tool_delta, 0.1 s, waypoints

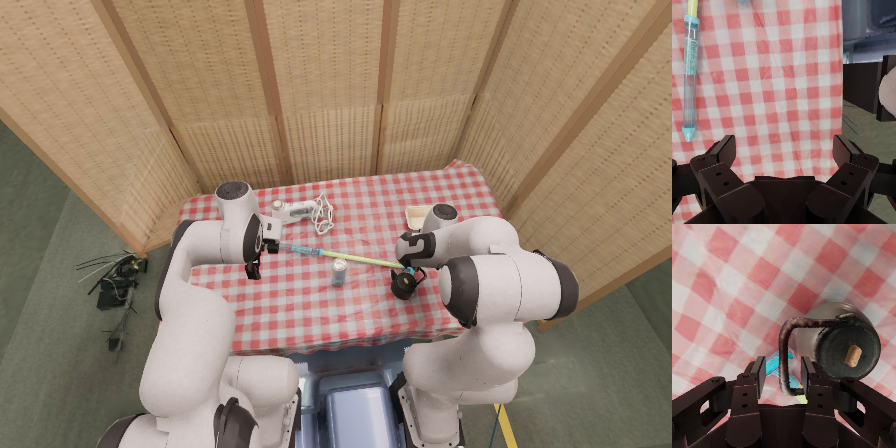R 298 1114 562, -1 100 0, -77 -1 -64, 32. L -231 901 461, -1 100 -3, 1 -3 -100, 85. Camera 1212, 0 83 55, 100 1 0

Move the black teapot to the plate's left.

R502499520501501499499
